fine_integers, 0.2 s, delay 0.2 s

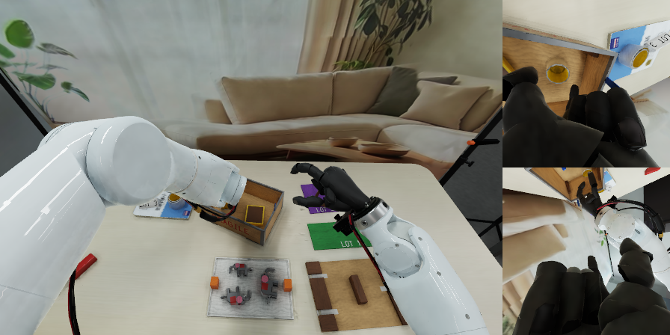R 448 -118 284, 8 97 -25, -90 -4 -43, 54, tips -20 -119 200, -16 -184 196, -20 -127 109, -5 -129 101, 11 -125 93. L 564 96 71, -13 -9 -99, 83 53 -16, 56, tips -39 100 193, -36 166 191, -33 122 110, -15 126 104, -3 128 97. Camera 82 -11 704, 72 1 -70, 0 -100 -1
44799,-11830,28364,-15591,10607,7233,5351,-1974,-11937,19987,-1639,-18394,19633,-1966,-12703,10946,-490,-12924,10128,1100,-12453,9255,56367,9598,7083,-14771,-26842,2147,5555,-3868,9988,19345,-3591,16615,19075,-3341,12208,10984,-1477,12593,10444,-288,12823,9722

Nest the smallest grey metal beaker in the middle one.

44800,-11841,28359,-15575,10608,7230,5667,-1973,-11937,19987,-1580,-18323,19613,-1973,-12706,10940,-497,-12928,10121,1094,-12457,9248,56312,9604,5443,-14822,-26832,2067,5836,-3848,10003,19345,-3585,16610,19073,-3349,12212,10977,-1477,12593,10443,-288,12823,9721
